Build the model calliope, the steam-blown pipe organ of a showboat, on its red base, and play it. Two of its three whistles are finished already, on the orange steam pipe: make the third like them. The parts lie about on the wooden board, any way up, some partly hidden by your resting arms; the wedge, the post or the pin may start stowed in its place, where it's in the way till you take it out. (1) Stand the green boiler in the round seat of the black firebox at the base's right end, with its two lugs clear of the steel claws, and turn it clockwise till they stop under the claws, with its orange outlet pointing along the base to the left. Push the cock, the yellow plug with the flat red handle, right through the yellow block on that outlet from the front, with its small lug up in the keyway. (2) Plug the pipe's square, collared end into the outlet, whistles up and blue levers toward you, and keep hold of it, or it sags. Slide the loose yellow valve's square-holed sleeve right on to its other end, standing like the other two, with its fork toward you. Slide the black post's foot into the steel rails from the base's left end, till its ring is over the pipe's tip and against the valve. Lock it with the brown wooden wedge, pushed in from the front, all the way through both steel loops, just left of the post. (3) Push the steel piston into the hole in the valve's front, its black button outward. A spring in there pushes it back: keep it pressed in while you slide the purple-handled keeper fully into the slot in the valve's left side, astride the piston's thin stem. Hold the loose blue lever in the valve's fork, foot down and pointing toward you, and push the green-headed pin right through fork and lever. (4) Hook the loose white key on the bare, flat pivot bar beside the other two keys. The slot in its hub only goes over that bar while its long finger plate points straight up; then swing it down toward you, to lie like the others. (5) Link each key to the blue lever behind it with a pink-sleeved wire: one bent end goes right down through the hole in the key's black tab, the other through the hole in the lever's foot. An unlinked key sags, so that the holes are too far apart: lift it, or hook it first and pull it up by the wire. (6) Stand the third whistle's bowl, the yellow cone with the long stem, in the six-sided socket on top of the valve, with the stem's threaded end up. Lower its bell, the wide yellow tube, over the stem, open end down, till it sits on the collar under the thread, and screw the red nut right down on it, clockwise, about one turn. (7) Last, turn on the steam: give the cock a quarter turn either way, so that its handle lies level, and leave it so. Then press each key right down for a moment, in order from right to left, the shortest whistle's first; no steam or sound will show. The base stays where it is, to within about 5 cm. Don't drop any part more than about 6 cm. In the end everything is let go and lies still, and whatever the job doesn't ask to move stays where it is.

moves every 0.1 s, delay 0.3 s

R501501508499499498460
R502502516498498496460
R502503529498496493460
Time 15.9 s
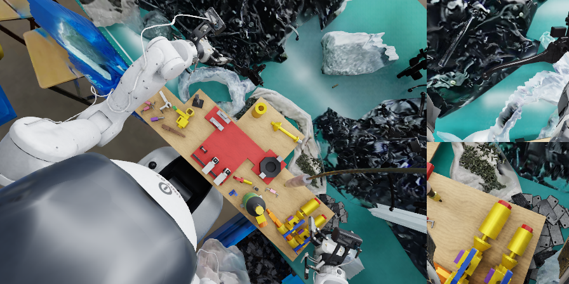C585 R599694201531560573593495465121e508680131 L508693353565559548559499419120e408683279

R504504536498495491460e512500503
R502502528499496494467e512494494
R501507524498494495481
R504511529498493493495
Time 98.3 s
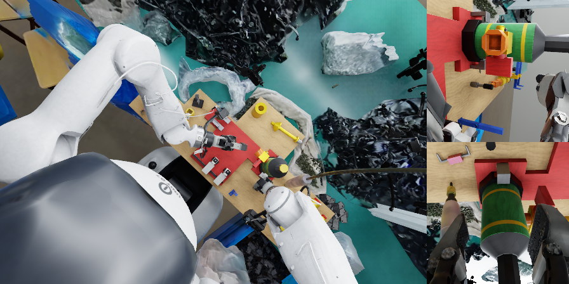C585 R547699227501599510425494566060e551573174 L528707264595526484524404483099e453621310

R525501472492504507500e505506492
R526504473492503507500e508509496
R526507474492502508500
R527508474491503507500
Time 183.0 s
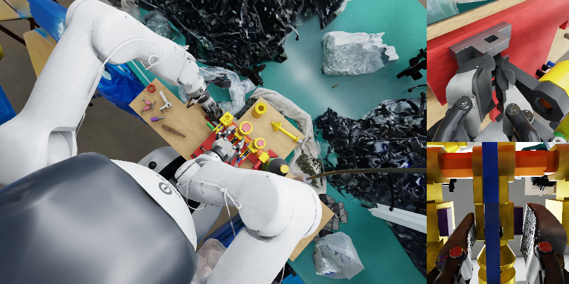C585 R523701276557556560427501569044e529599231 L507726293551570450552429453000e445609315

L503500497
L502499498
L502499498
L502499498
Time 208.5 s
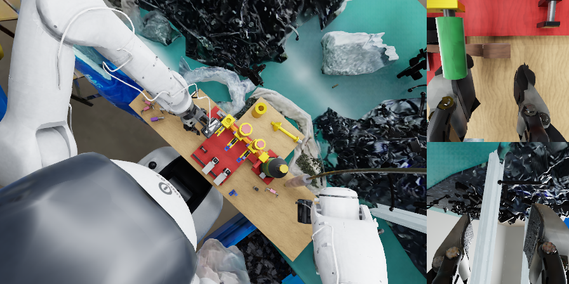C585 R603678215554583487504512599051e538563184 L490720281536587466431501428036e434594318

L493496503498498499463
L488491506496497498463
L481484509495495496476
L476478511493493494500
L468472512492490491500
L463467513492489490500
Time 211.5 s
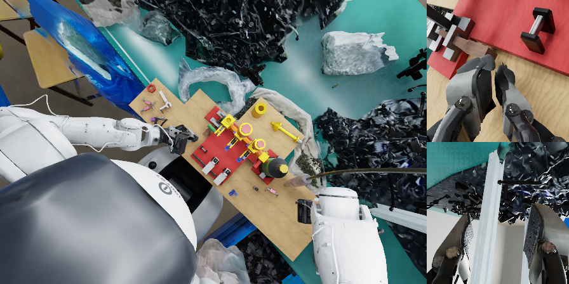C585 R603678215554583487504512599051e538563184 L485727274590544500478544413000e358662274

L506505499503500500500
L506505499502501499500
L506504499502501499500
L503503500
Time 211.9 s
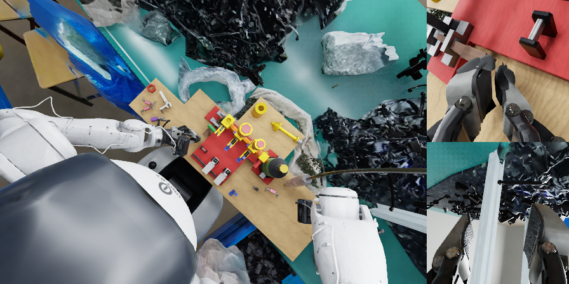C585 R603678215554583487504512599051e538563184 L487728273590543501478547414000e360664273

hold
hold
hold
L502501502
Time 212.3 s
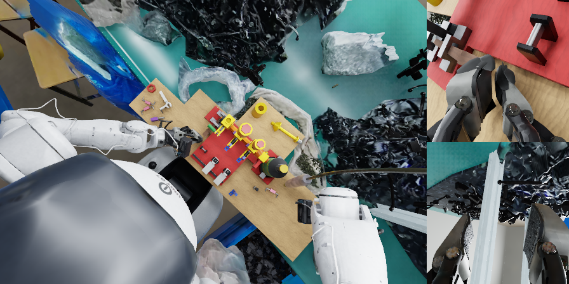C585 R603678215554583487504512599051e538563184 L489729273590543501478549416000e361666272

L505501504
L506501505
L505501505
L505501506
L505501506
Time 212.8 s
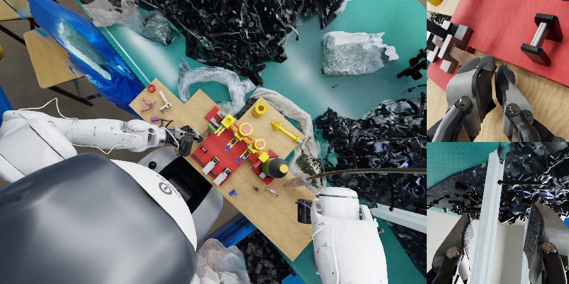C585 R603678215554583487504512599051e538563184 L490730274590543501478549416000e362667272

L504500505
L504498507
L504496508
L505495508
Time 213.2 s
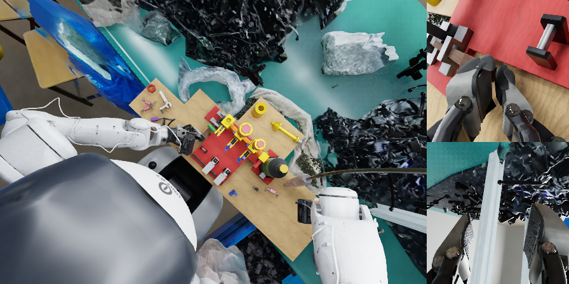C585 R603678215554583487504512599051e538563184 L491731275590543500477548416000e363668273

L505494509
L505492509
L506491510
L506491511502498498500
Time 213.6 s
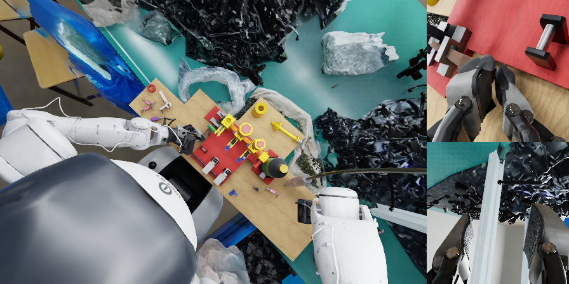C585 R603678215554583487504512599051e538563184 L492731275590544499476548415000e364668273

L503496506
L504495506
L504495507
L504495507
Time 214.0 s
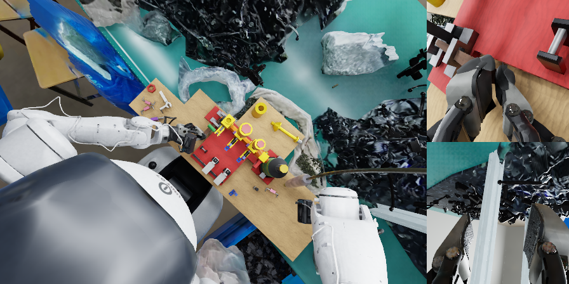C585 R603678215554583487504512599051e538563184 L493730276590543500477548416000e364668273

L504495507
L504495507
L504495507
L504495507
L504495507
L504495507
L504495507
L504495507
L504495507
L504495507
L504495507
L503495507
L502496506
L501498505
L500499504
L499500502
L500500503
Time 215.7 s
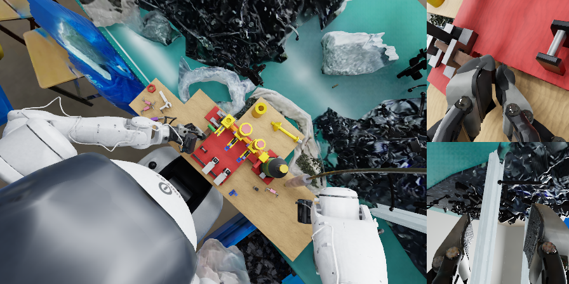C585 R603678215554583487504512599051e538563184 L493730276590544500477548415000e364668273

L502499504
L502498504
L503496505
L503495505
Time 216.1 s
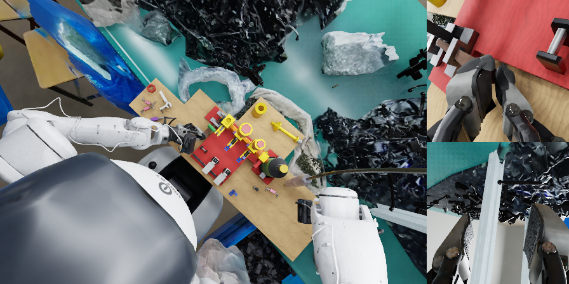C585 R603678215554583487504512599051e538563184 L493730276590543501478549416000e364668273

L503494506
L504494507
L505494507
L505494508
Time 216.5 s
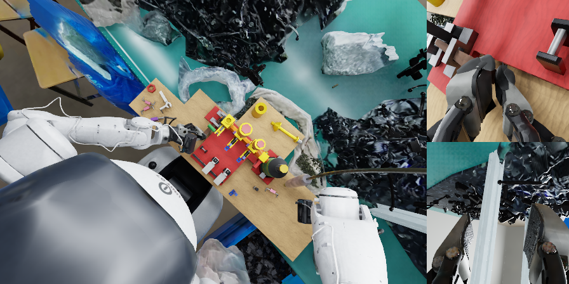C585 R603678215554583487504512599051e538563184 L493730276590544501477548415000e364668273

L505493509
L505493509
L505493509
L505493509
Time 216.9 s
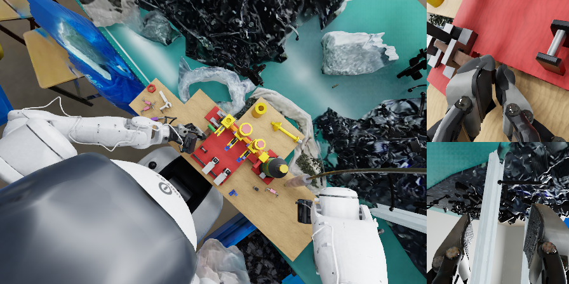C585 R603678215554583487504512599051e538563184 L493730276590544500477548415000e364668273

L505493509
L505493509
L505493509
L505493509
L504493509
L505493509
L505493509
L505493509
L505493509
L505493509
L503494507
L501495505
L500496505
L499497502
L497499500
L496501497
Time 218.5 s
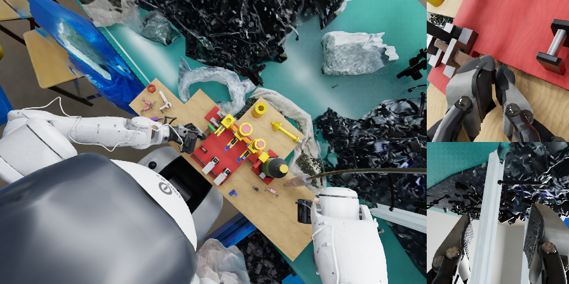C585 R603678215554583487504512599051e538563184 L493730276590544501477548415000e364668273

L498501498
hold
hold
hold
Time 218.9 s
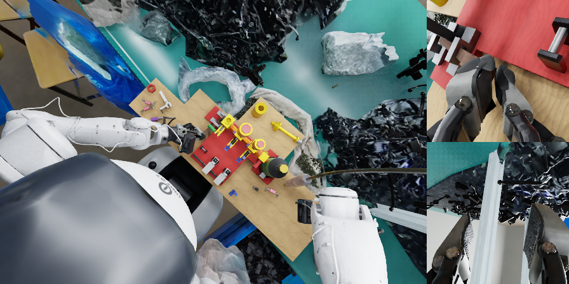C585 R603678215554583487504512599051e538563184 L492729277591542502479549416000e364668273

L501501501
L502502502
L503501503
L503499502
L502498502
L502497502
L502496502
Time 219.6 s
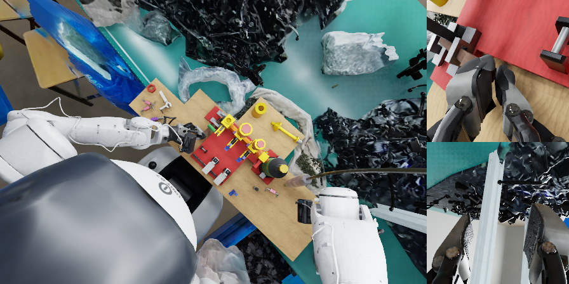C585 R603678215554583487504512599051e538563184 L493730277591542502479550416000e364668273

L502496503
L502497504
L502498504
L502498504
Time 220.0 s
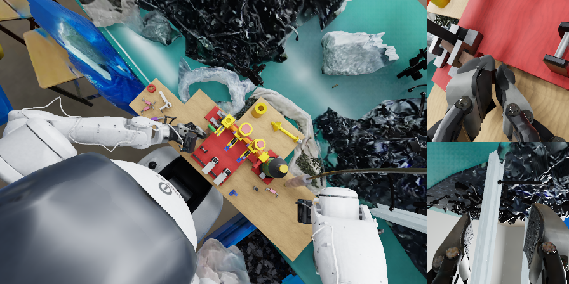C585 R603678215554583487504512599051e538563184 L493729277590543502478549416000e364668273

L502498503
L501499503
L501499502
hold
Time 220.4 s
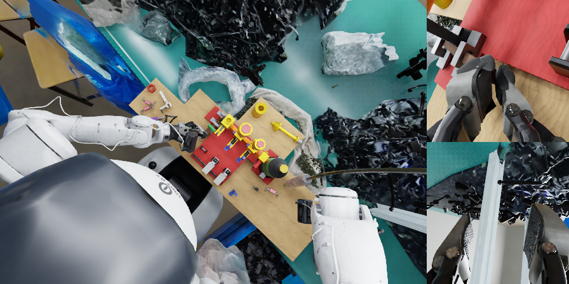C585 R603678215554583487504512599051e538563184 L494728278590543502478549416000e365668274

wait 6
L501501502
L502501503
L503502503
L504502503
L504502503
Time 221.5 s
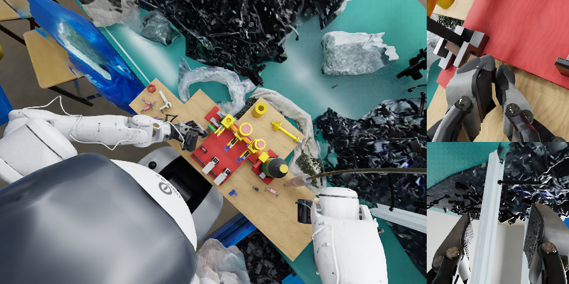C585 R603678215554583487504512599051e538563184 L494728279590543502479549416000e365669274

L503502503
L503502503
L503502503
L502501502
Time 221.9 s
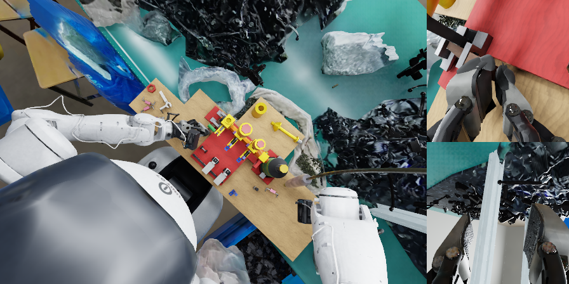C585 R603678215554583487504512599051e538563184 L496729280591542502479549416000e366670274

hold
hold
hold
R496503500501501502477 L494498499
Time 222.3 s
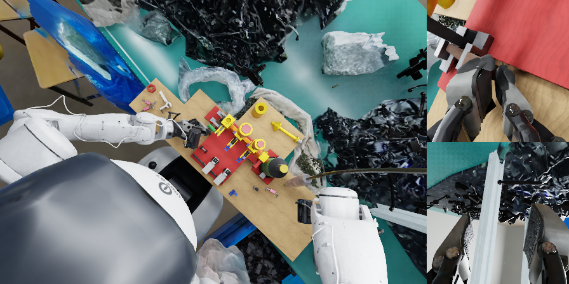C585 R603678215554583487504512599051e538563184 L497729281590543501478549416000e367670274

R492507499502502504477 L488496498
R485511499504504508485 L484495495
R481514499505505510500 L484495494
R479516499507505513500 L488494495
R477517498508506515500 L491492497
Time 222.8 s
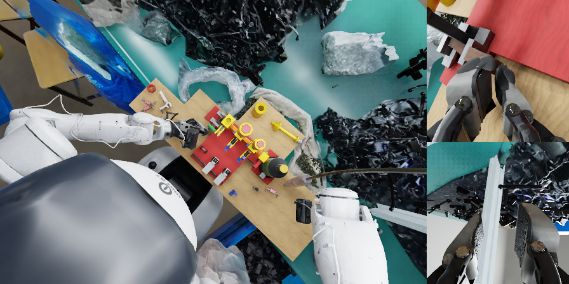C585 R601679215551585488506511599030e539563183 L494728281591542502479550416000e365668275

R479515497508507515500 L489484498
R481514498508507515500 L484477499
R484512498508507516500 L487480498
R485511497508507516500 L491487498
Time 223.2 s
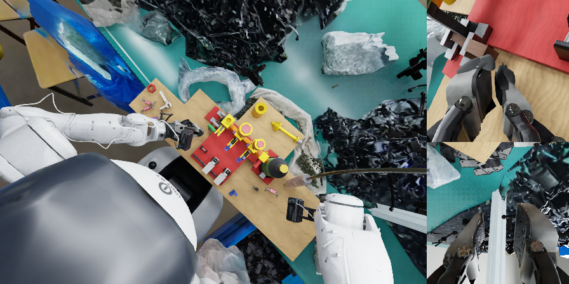C585 R592686214533594493512503599029e542565178 L490725280591542502479549416000e361664275

R487509497508508515500 L496495498
R487509498508508515500 L498499499
R489509499508507515500e513516477
R489509498508507515500e514518478
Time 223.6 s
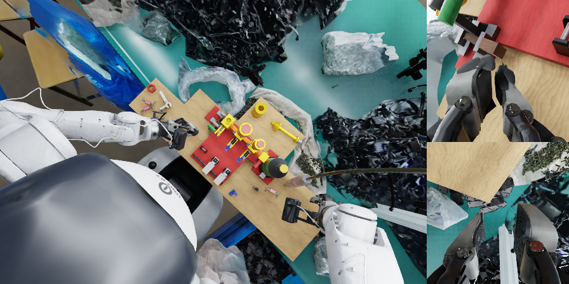C585 R584691213510599502522496597029e547568170 L486719279591542502479550416000e356658277

R488510499509507515500
R488510499508507515500
R487511499508507516500
R487512500507507516500
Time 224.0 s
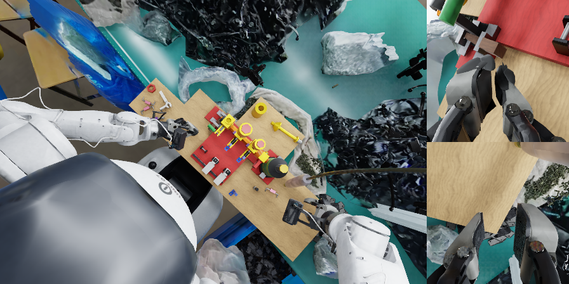C585 R579694213489598514533491594029e552574162 L485719279591542502479549416000e356658277

R486514500507508515500
R485514501508507515500
R482515502508507516500
R482517502507507516500
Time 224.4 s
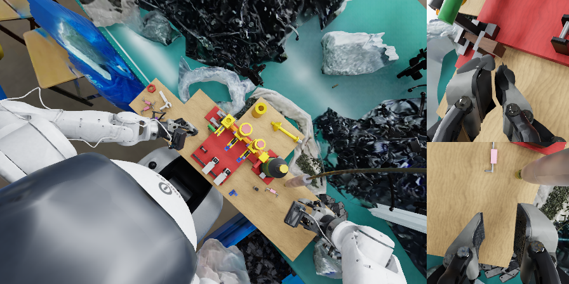C585 R573698214469591527544489589029e557582157 L485719279590543502479549416000e356658277

R479520505508507516500
R478522505508507516500
R475524505507507516500
R476523505506506514500e508535494
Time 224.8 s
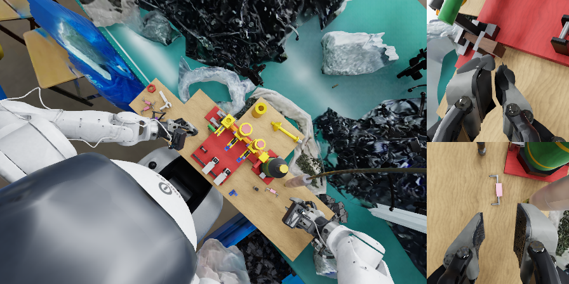C585 R566704215453579540555490583029e561593153 L485719279591542502479549416000e356658277

R481518504504505510500e505527495
R486514503504504507500
R488512504504503506500
R488512502502502506500
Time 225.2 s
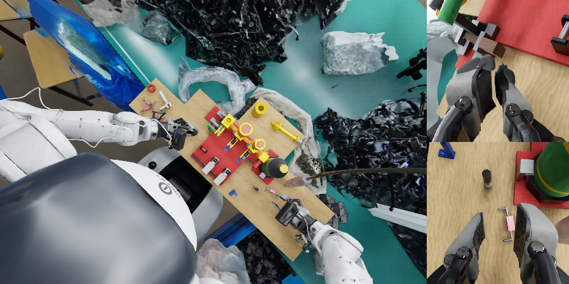C585 R557712217443564552563494577029e565605151 L485719279591542502479549416000e356658277

R490510502501502505500
R494507502501501503500
R495505501501501502500
R496504502501501502500
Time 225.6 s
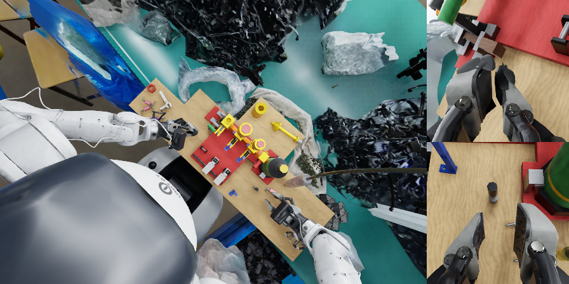C585 R552716219440556557567496574029e567612152 L485719279591542502479549416000e356658277

R495504502501501502500
R496505501501501502500
R496505501501501502500
R496504501
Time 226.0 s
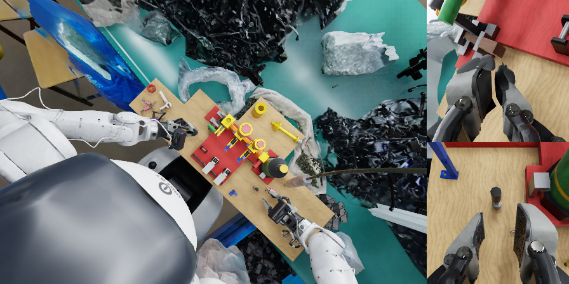C585 R550718219439554558568498573029e567614153 L485719279591542502479549416000e356658277

R498502501
hold
hold
hold
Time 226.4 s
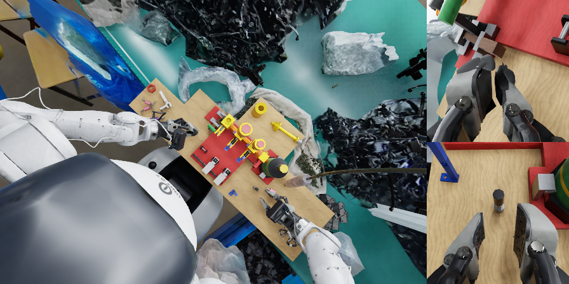C585 R548720219438552559569498573029e568616154 L485719279591542502479549416000e356658277

hold
R496503505501500501500
R492505508
R493505506
R493504504
R494504504
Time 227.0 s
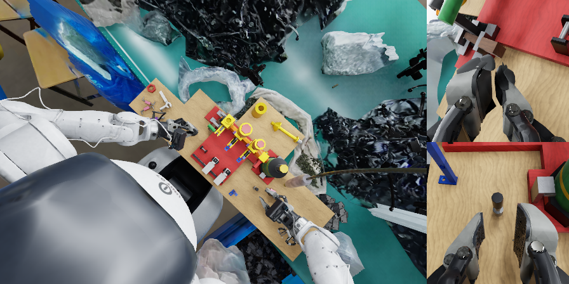C585 R547721221438551560569498573029e568617155 L485719279591542502479549416000e356658277

R494504504
R496502503
R496502502
R496503503
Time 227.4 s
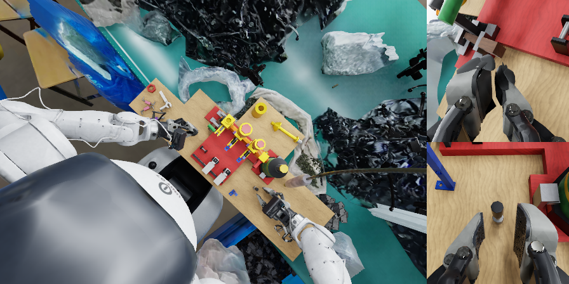C585 R545722223438551560569498573029e568618157 L485719279591542502479549416000e356658277

R495503503
R495503503
R496502502e501499508
R498501501e501498507
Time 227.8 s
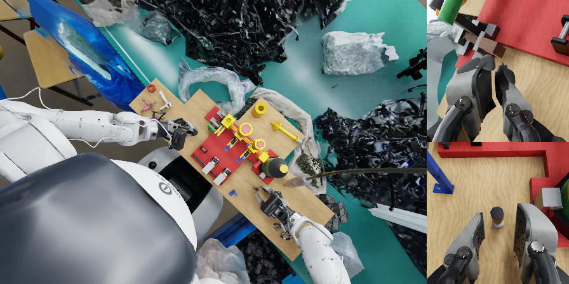C585 R544723224438551560569498573029e568619158 L485719279591542502479549416000e356658277

R498500499
hold
hold
R500500499500500500471
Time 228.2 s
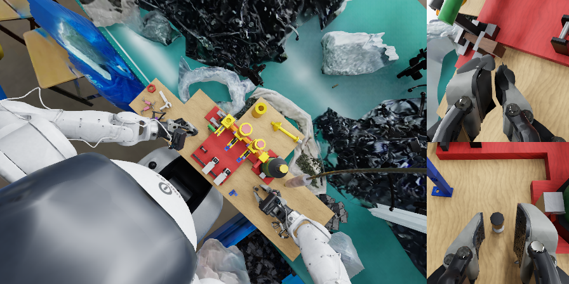C585 R543724225438551560569498573029e569619160 L485719279591542502479549416000e356658277

R500500499500500500471
R500500499500500500484
R500500499500500500488
R500500499500500500488
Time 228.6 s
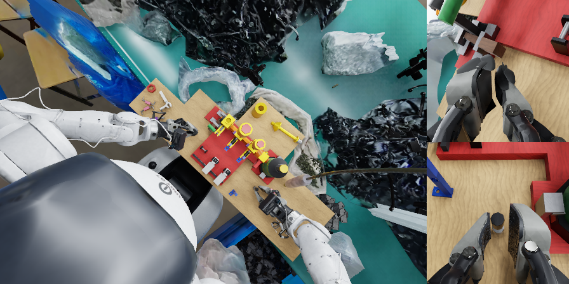C585 R543724225438551560569498573015e569619160 L485719279591542502479549416000e356658277

R500500500500500500488
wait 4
R500493500 L501497501498501499540
R500486500 L501494501496503498540
R500482500 L503489504493504497540
R500482500 L504487507492504496540
R498485501502499498490 L505483509490506494540
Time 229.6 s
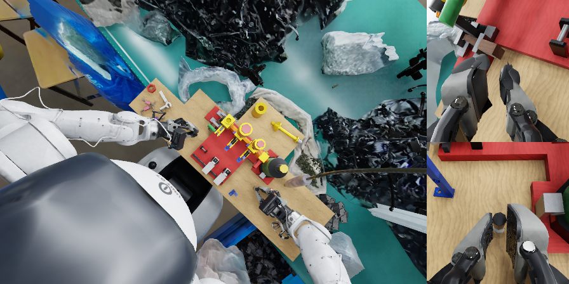C585 R543722225438551560569498573012e569618159 L485718279591541500478548415019e356657278

R497488503504497496490 L505481509488507493540
R493486504505495494490 L505480511488507493529
R490482504506494492490 L506480510488507493515
R485475505507492489490 L506480511488507493505
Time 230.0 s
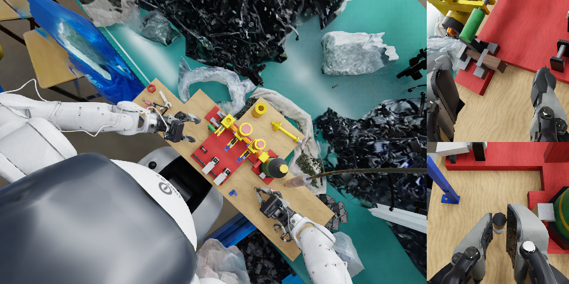C585 R542716225438551560568496574012e567613155 L487711280593533486474536410077e357656282

R482472506508490487490 L506479511488507493500
R477471508507489486490 L506479511488507493500
R474473508506489486490e489480485 L507479510487507493500
R470477511506488488490e492485491 L506481509488506494500
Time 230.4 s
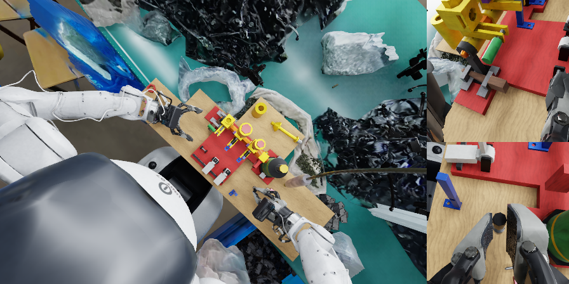C585 R537709226439555558558481579012e565607150 L489703282594520471467522408099e360656286

R468481513505489489490 L506483508489506494500
R476487510503492492490 L504488505492504495500
R475490512504492493490 L504491505493503496500
R473493516505491492490 L503490503493504497500
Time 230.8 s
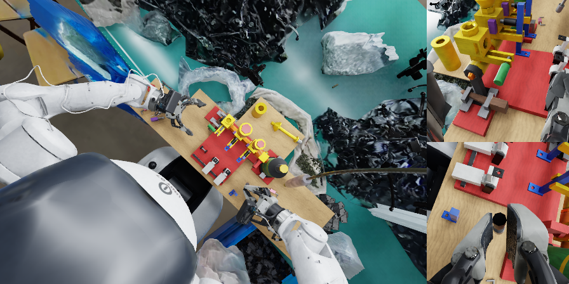C585 R527700229442562553540465585012e562600146 L491694285591504459459509409099e364659289

R470493516504490493490 L504491504494503497500
R472495518504491493490 L503493504496502498500
R472496523506491492490e507502526 L502495502496502498500e506496511
R472497521506491492490e506503527 L502495502496502498500e505494512
